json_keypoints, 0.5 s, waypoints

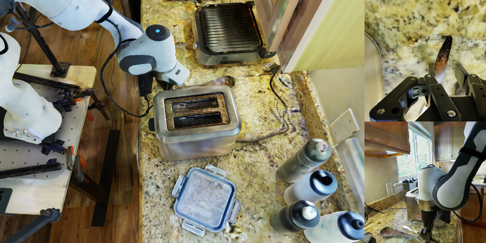R 503 100 12, 5 1 -100, -21 98 0, 37. Camera 578 -461 883, -2 46 -89, 100 3 -1
{"arm": {"points": [497.5, 99.1, 131.8, 509.2, 72.5, 12.0, 497.4, 127.9, 11.9]}}

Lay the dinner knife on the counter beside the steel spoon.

{"arm": {"points": [495.0, 96.3, 133.5, 500.9, 87.5, 13.6, 496.7, 107.1, 13.6]}}
